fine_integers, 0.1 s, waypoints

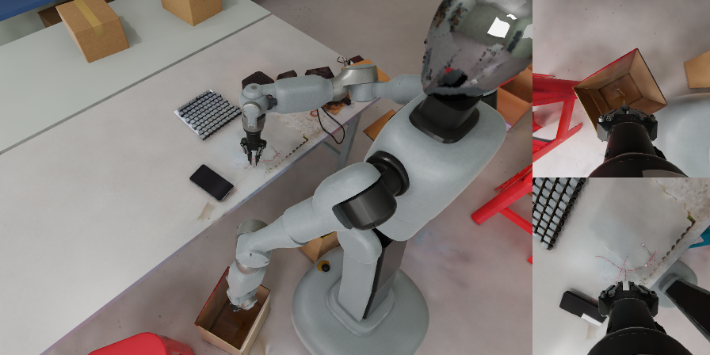R 488 100 25, -6 7 -100, -78 -62 0, 17. L 227 419 -426, 12 0 -99, -17 -99 -2, 0. Camera -152 625 1105, 42 -39 -82, -68 -74 0
48780,10025,2466,-27889,13486,1339,1665,22708,41858,-42560,-31141,2616,-1952,30

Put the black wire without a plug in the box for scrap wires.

48780,10025,2466,-27885,13447,1329,1708,22039,41625,-46224,-29153,6016,-2255,0
